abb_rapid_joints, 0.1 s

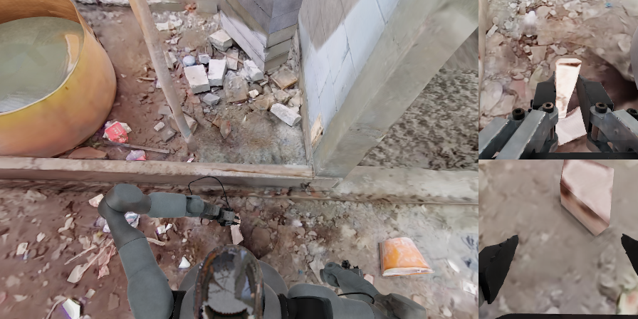R joints -76 18 -20 92 140 46 40, 108 -629 109, 1 -61 -79, -100 -7 4, 88. L joints -28 -57 111 -96 -56 -13 15, 343 -21 255, -7 -72 -69, -98 16 -7, 17. Camera 70 -11 1577, 43 0 -90, 3 -100 1
T_ROB_R: MoveAbsJ [-75.9,17.7,-19.8,92.4,139.5,45.5,39.7], vmax, fine, tool0;
T_ROB_R: g_MoveTo 87.9;
T_ROB_L: MoveAbsJ [-28.3,-56.8,110.9,-95.8,-55.6,-12.7,14.6], vmax, fine, tool0;
T_ROB_L: g_MoveTo 17.4;

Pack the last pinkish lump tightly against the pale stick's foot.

T_ROB_R: MoveAbsJ [-79.4,18.1,-15.1,90.3,141.4,44.6,38.8], vmax, fine, tool0;
T_ROB_R: g_MoveTo 90.3;
T_ROB_L: MoveAbsJ [-25.5,-58.1,109.7,-93.6,-57.6,-13.4,14.0], vmax, fine, tool0;
T_ROB_L: g_MoveTo 0.0;
